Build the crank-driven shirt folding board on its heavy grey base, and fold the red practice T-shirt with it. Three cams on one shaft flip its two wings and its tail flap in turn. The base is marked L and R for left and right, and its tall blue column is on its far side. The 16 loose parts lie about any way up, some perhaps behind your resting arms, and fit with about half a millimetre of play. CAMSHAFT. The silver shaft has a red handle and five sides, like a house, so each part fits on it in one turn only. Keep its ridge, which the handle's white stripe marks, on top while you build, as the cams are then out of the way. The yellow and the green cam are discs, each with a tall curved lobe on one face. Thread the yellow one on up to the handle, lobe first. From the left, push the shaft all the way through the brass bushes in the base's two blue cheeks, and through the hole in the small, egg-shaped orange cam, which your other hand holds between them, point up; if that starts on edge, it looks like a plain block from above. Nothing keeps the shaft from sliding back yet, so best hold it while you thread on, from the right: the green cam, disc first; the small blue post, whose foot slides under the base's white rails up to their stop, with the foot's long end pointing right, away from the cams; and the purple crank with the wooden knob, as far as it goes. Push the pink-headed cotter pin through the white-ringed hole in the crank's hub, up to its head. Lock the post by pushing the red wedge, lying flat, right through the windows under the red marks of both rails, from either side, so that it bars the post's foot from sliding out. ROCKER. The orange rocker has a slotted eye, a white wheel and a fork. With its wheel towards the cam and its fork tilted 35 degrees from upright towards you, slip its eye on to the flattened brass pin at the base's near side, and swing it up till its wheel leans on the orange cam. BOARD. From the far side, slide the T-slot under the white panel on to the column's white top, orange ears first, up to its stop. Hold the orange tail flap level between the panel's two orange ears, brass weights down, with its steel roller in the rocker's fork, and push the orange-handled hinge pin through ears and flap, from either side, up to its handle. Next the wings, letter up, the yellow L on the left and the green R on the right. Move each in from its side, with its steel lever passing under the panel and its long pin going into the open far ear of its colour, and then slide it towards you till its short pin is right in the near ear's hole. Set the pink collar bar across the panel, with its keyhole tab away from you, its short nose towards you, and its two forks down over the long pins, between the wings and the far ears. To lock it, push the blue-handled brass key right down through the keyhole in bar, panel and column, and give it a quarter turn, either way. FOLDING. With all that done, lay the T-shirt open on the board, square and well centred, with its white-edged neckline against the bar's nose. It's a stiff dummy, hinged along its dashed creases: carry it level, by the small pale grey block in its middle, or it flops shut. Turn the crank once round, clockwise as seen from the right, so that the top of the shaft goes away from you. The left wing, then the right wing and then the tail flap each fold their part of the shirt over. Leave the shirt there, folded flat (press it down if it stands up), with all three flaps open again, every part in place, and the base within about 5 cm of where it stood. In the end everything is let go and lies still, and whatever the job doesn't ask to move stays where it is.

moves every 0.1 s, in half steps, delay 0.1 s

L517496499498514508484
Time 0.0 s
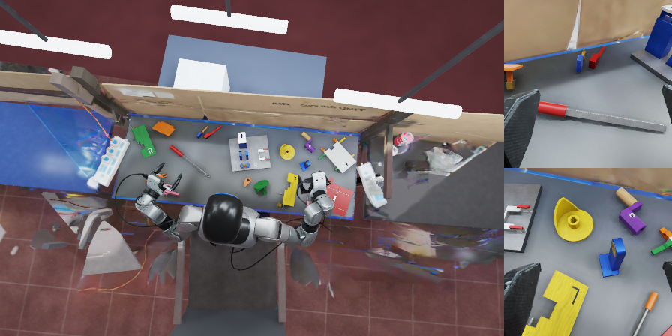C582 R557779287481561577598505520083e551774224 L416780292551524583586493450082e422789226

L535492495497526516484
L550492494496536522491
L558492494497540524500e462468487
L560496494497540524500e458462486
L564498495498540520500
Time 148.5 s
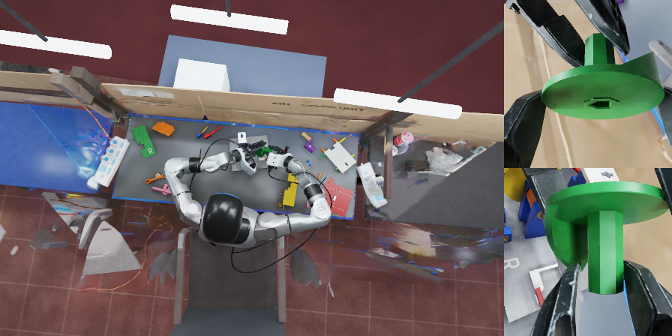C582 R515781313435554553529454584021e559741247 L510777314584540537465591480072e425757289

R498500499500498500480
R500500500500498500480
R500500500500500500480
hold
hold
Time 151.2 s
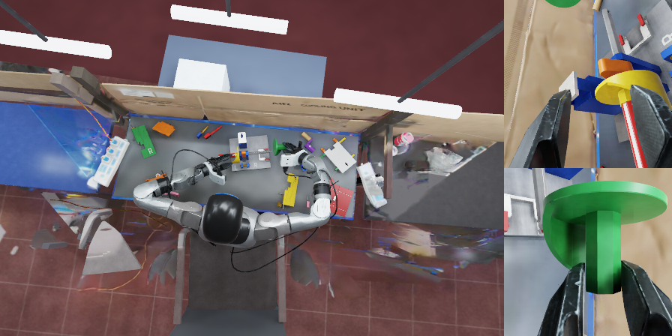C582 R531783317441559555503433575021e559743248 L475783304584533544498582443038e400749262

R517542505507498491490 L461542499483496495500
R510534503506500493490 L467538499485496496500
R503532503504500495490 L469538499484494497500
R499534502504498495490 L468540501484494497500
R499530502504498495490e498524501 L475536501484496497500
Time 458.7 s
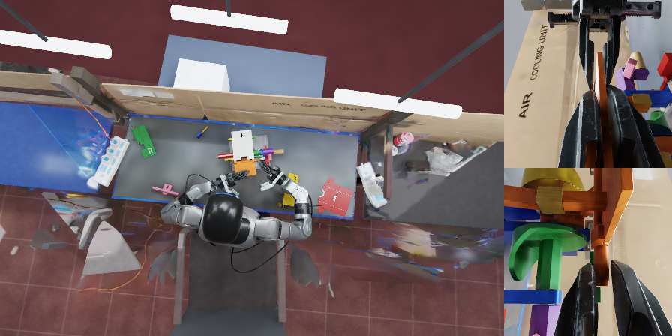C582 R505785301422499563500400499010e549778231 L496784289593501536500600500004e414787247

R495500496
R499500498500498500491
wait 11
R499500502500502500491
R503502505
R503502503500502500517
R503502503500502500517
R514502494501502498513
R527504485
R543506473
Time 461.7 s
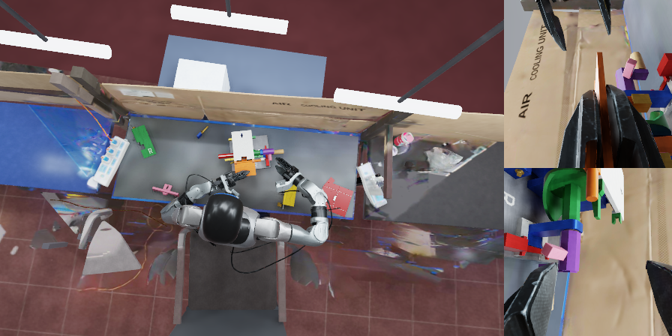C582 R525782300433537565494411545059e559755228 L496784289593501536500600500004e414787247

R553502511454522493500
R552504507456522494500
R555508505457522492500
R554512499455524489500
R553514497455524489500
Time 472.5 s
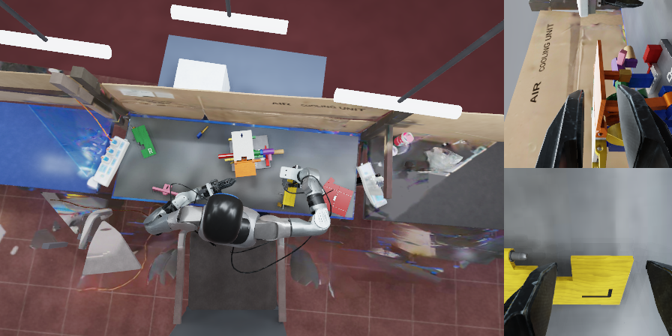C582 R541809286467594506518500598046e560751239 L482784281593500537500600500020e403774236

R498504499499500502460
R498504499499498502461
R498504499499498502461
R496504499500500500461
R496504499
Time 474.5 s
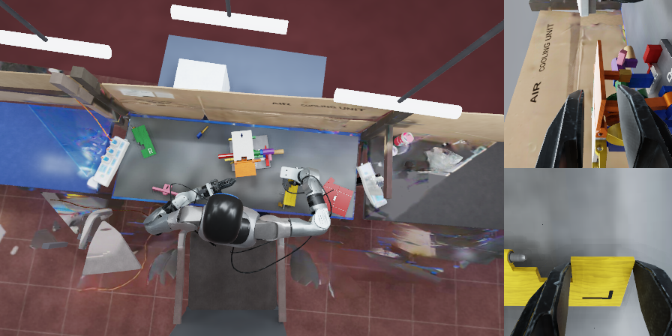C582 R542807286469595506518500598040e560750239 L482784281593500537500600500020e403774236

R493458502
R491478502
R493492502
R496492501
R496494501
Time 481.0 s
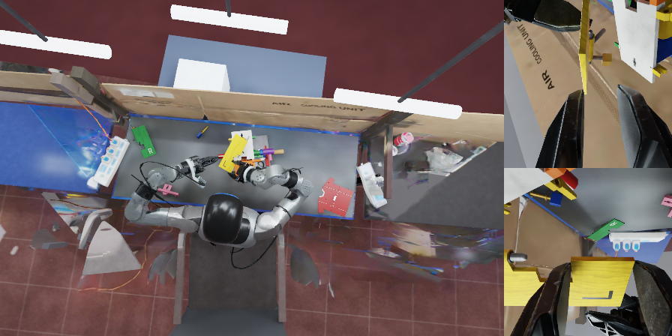C582 R478766291432565534456500410040e545750271 L466758299585538537452585523020e397742249

R495508496502494494490 L506490516506496500500
R495508496501494496490e502488499 L506490516506496500500
R496508499e505488497 L502490515506496500500
R498506501 L498488514507496498500
R494504498 L496486513507496498500
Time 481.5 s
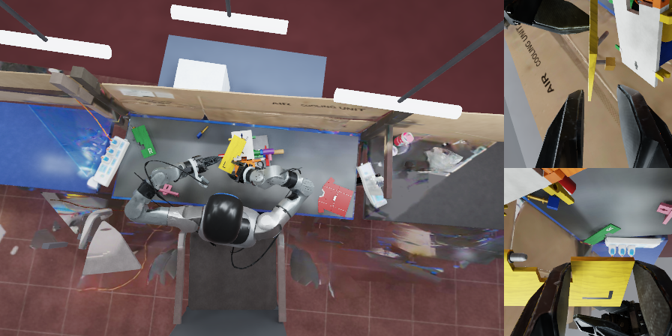C582 R477767290432566532459502409040e545749271 L468759300585538537452584523020e397741250

L496486515506494500500
L494486515506494500500
L494486515506496500500
L494484513505496497500
L494484513507496498500
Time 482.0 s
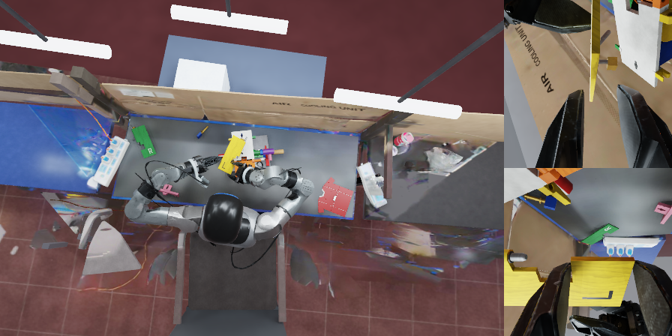C582 R477767290432567532459502409040e545749271 L468759300584538538451584523020e397741250

L494484515507496498500
L494484515507496498500
L494486515506496500500
L494486515504496499500
L494486515504496499500
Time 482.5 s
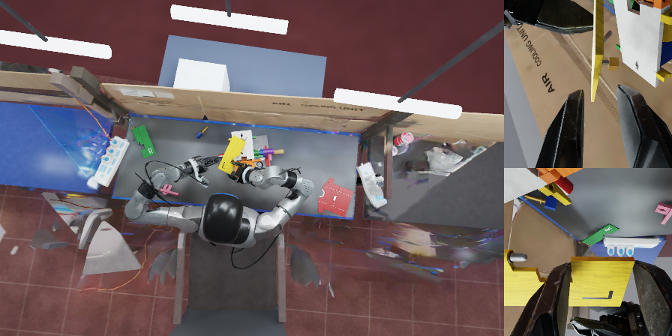C582 R477768290433566532459502409040e545749271 L468759300585538538452584524020e397741250

L494486515506496500500
L494486515506496500500
L494486515504496499500
L494486515504496499500
L494486515504496499500
L494484515507494498500
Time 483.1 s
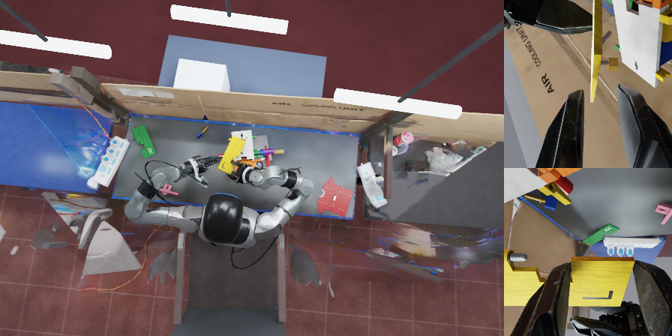C582 R477768290432566532459502409040e545749271 L468759300584538538452584524020e397741250

L496484515505496497500
L496484513507496498500
L494486513504496499500
L494484515505494497500
L494486515504496499500
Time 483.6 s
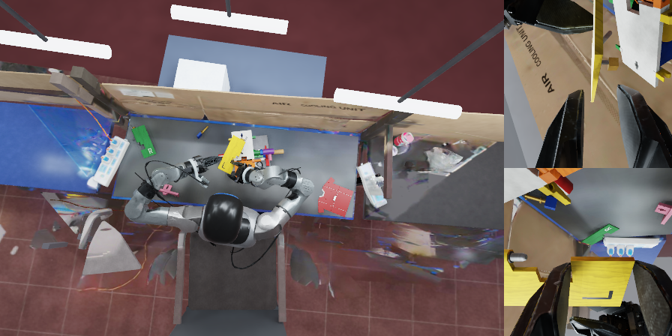C582 R477768290432566532459502409040e545749271 L468759300584538538451584523020e397741250

L494484513505496497500
L494484513505496497500
L494478521509494496500
L494472527511492497500
L494476527509492496500
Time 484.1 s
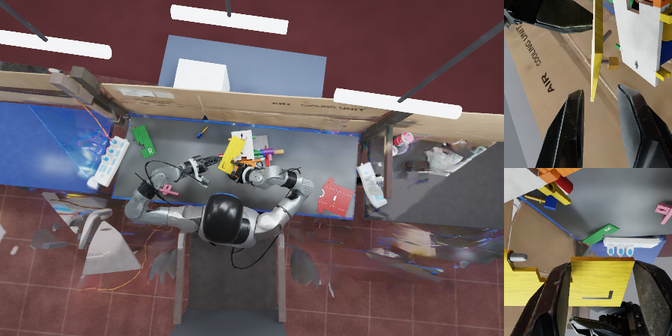C582 R477768290432566532459502409040e545749271 L468758300584537539452584524020e397741250

L495482524507492498500
L496484520507494498500
L499486518506496500500
L500486515506496500500
L499488516506496500500
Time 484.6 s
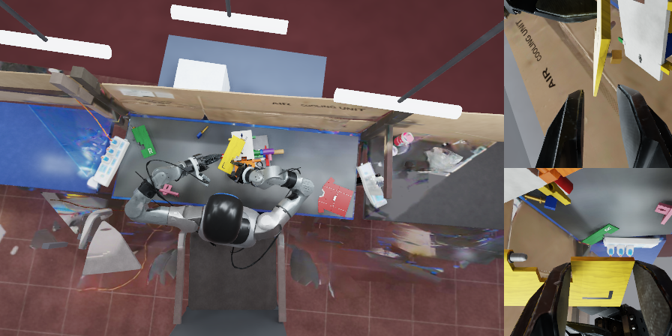C582 R477768290432566532459502409040e545749271 L469758302584537540451584524020e398740251

L499488516504496499500
L502490515504496499500
L502490515504496499500
L502490515504496499500
L502492515
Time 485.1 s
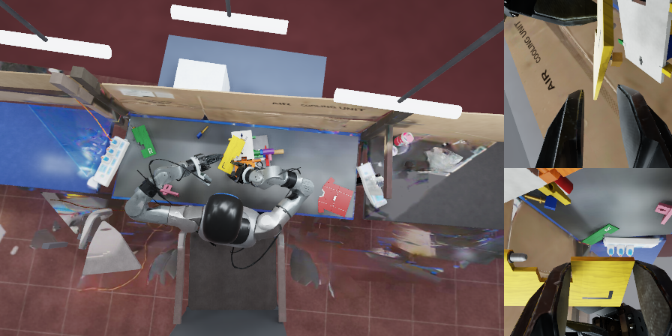C582 R477768290432566532459502409040e545749271 L470758302584538540451584524020e398739252

L502492515
L502492515
L502492513
L501492513
L499492512504498499500
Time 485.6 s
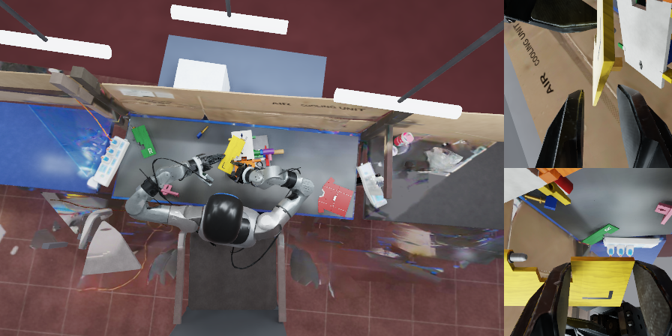C582 R477768290432566532459502409040e545749271 L472760302584538540451584524020e399738253

L498492514
L496490513
L494490515504496501500
L494488515504496499500
L494488515504496499500
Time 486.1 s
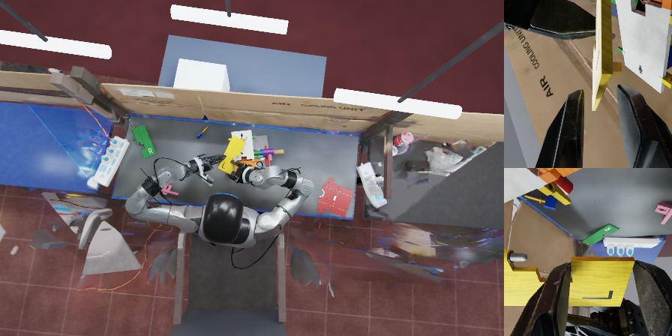C582 R477768290432566532459502409040e545749271 L472760301584539538451584524020e399737254

L496486515504496499500
L496486515506494500500
L494486515506494500500
L494484515505496497500
L496484515505496497500
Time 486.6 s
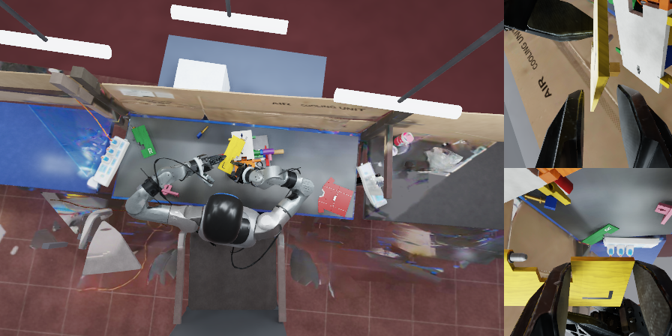C582 R477768290432566532459502409040e545749271 L472761301584539538450584523020e399737254

L496484515505496497500
L496484515507496498500
L496484515505496497500
L496486515504496499500
L496486515504496499500
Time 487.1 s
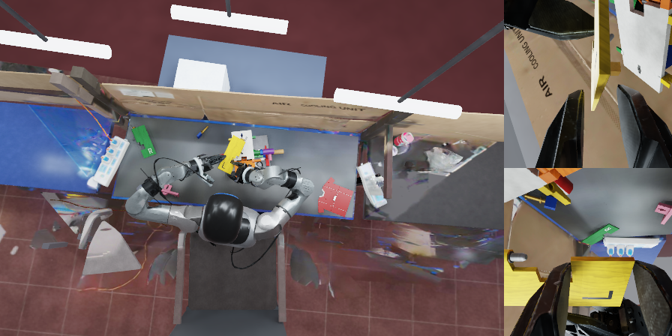C582 R477768290432566532459502409040e545749271 L472760301584539538451584523020e399737253

L494486515504496499500
L494484515507496498500
L494484515507496498500
L495484517507496498500
L496484515506496500500
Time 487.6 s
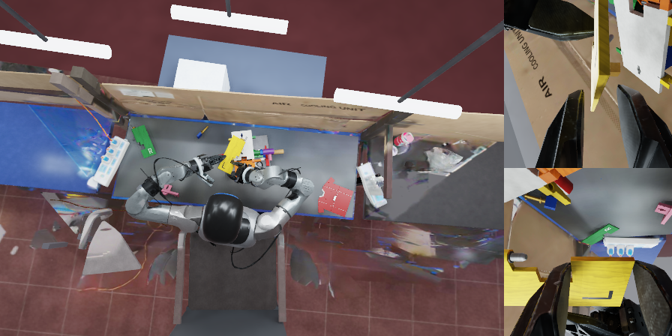C582 R477768290432566532459502409040e545749271 L472760301584539538451584523020e399737254

L495486517506496500500
L493484517506494500500
L493484517507494498500
L493484517507494498500
L496484515507496498500
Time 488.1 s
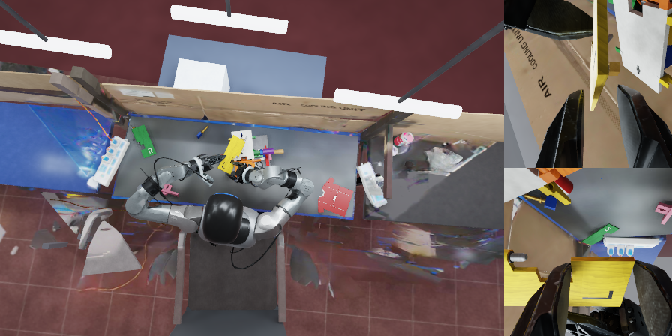C582 R477768290432566532459502409040e545749271 L472761302584539539451584523020e399737254

L496484515506496500500
L496484515506496500500
L494482519507496498500
L492478521509494498500
L491474524511494499500
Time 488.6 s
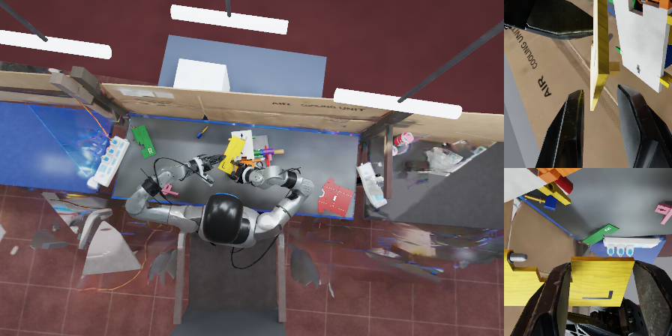C582 R477768290432566532459502409040e545749271 L472760302584539539451584523020e399737254

L491472524511494499500
L491476523509494498500
L494478519507496498500
L495480517507496498500
L496480515507496498500
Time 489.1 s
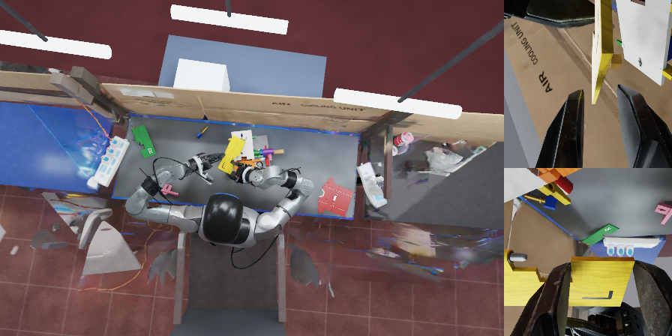C582 R477768290432566532459502409040e545749271 L471759303583539540450583524020e399737254

L496480515507496498500
L496480515507496498500
L496480515507496498500
L496480515507496498500
L496480515507496498500
L497486512505496497500
L498492506
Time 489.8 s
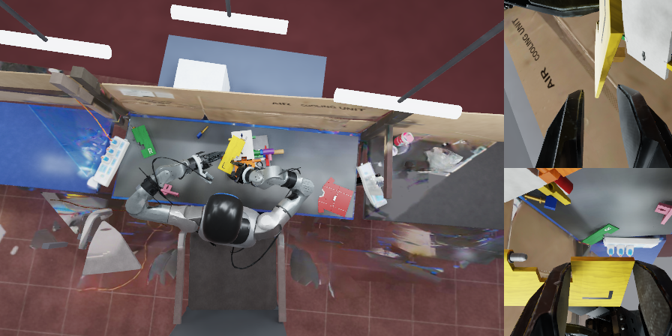C582 R477768290432566532459502409040e545749271 L471757305583537542450583525020e399737254

L499496504
hold
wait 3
L501500498
L501504496498502499500
L502506494
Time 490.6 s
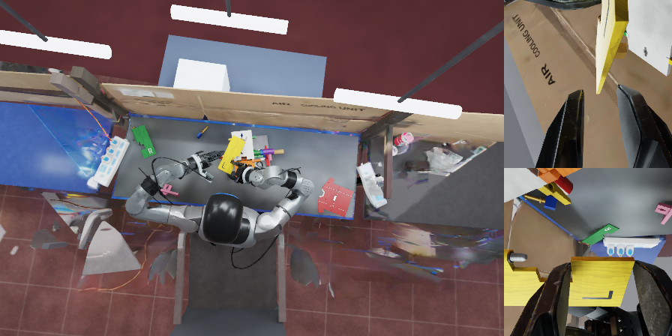C582 R477768290432566532459502409040e545749271 L471757305583536543451583525020e399737254

L502508492
L502510492496502501500
L502512492
L501510496
L501508498
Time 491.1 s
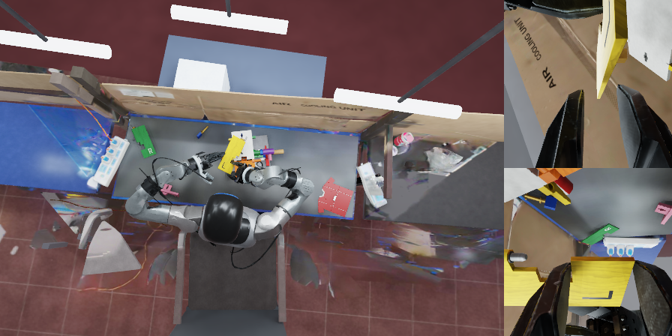C582 R477768290432566532459502409040e545749271 L472758304584536541451584525020e399737254

L498506499
L498506499
L498506499
L498504499
L498504499
L498504499
L498504499
L500504500
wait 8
L507504504
L514508508
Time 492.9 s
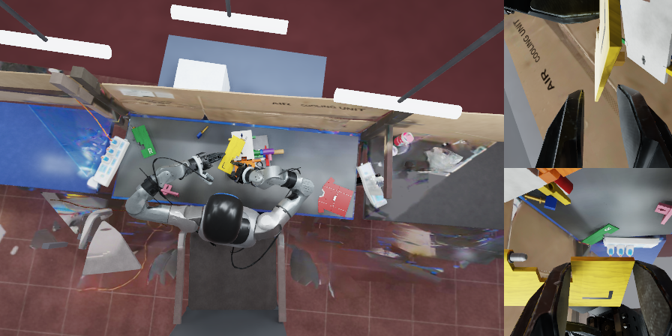C582 R477768290432566532459502409040e545749271 L472759304583537541451584524020e399737254

L517508507
L511504505
L505500504
L507502504
L509502505
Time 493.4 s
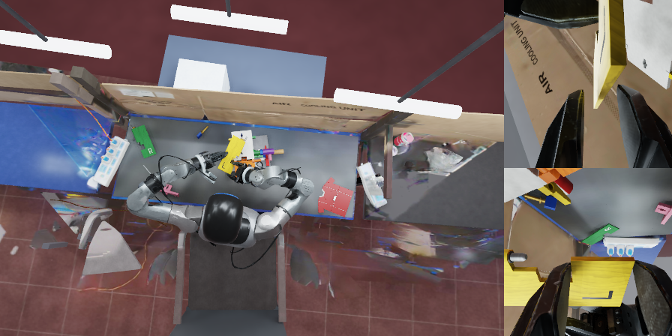C582 R477768290432566532459502409040e545749271 L474760305583537541451584524020e401734257

L509502505
L507502504
L509502505
L509502505
L507500504
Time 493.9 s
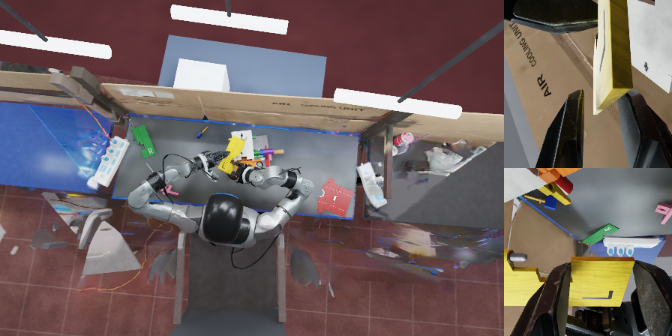C582 R477768290432566532459502409040e545749271 L476761306583538541450583525020e402733258

L501498502500500500480
L500498500500500500480
L500496500500500500491
hold
hold
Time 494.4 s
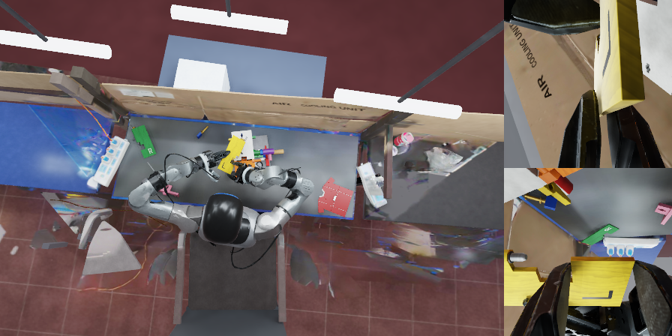C582 R477768290432566532459502409040e545749271 L477761306583538541451583524004e403732259

hold
hold
hold
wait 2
R500500500500500500517
R500498500500500500517
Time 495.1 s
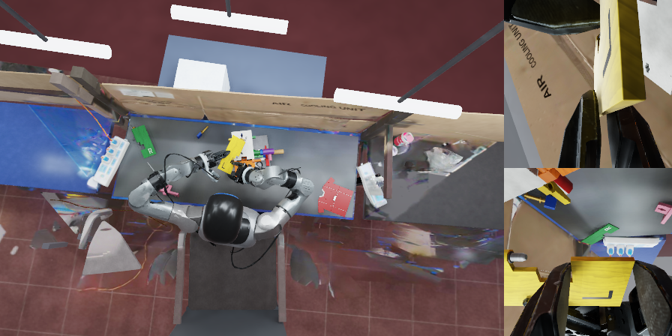C582 R477767290432566532459502409040e545748271 L477761306583538540450583524004e403732259

R512488493500500500515
R524476488
R540462478
R544456471
R529470477 L473498499512496493496
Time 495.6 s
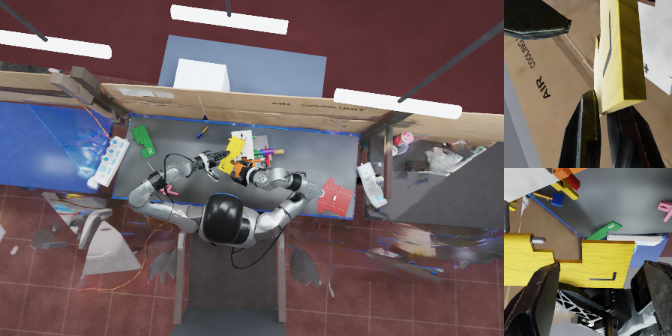C582 R483762288434566535457504410055e549745267 L477761306583538540450583524004e402734257

R510486486e514482481 L445498497524492488496
R500498494e507488490 L436512492520488481496
L451528484507488477496
L465534484496488472496
L475530486492486469496
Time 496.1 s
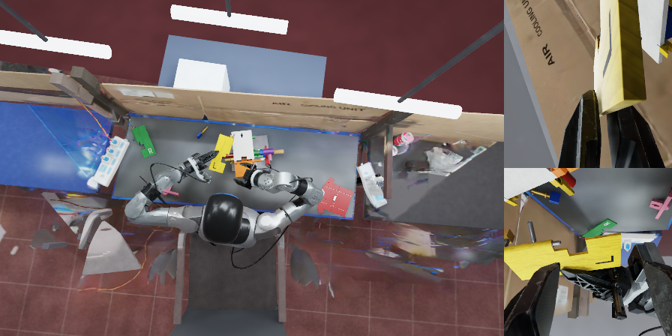C582 R484760286432566532459503409055e551741264 L464763306582517555464589527004e397744247

L481532488491486466496
L481534488489484466496
L482542489487484467496
L482546489485482466496
Re505492491 L487552488484480470496
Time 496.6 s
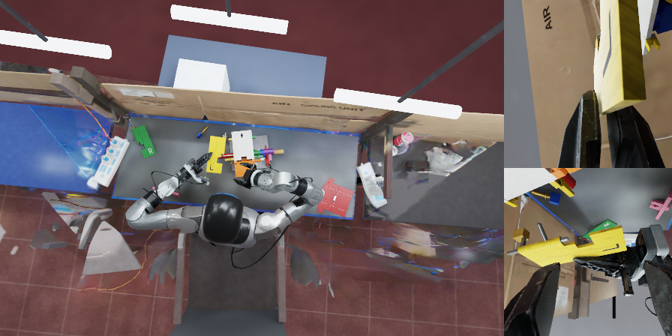C582 R484760286433566533459503409055e552741264 L458768306576501565483597518004e396749243

Re505490491 L491554487482482474496e503550484
L498548485485488481496e504548480
L504544485485494487496
L509540484485496496496
L508532486487498496496
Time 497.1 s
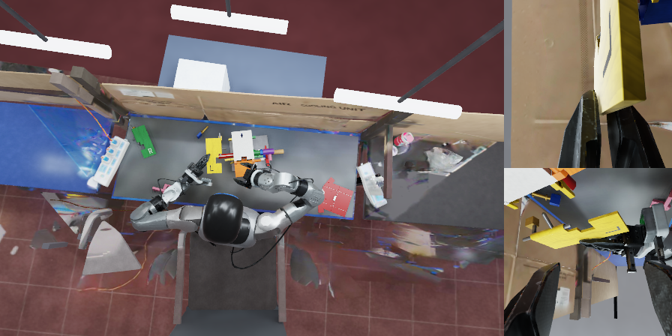C582 R484760286433566532458502409055e552740263 L456777306566497575496600508004e397757241

L510526486488500497496
L512518487491502495496
L512516487493502496496
L512514487493502496496
L512514489493502496496
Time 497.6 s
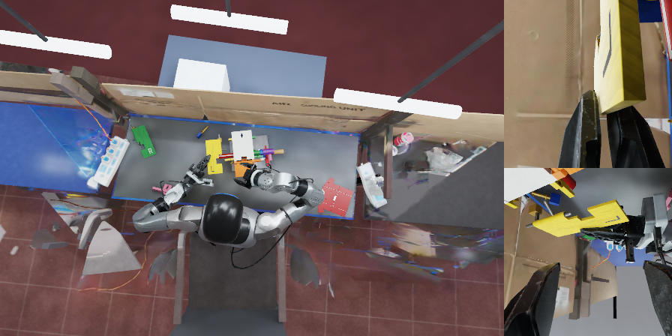C582 R484760286433566532458502409055e552740263 L455781306563499577499600503004e397760240

L510514488492502498496
L510512488494502498496
L512508487
Re504494493 L512504487
Re504494493 L512500487
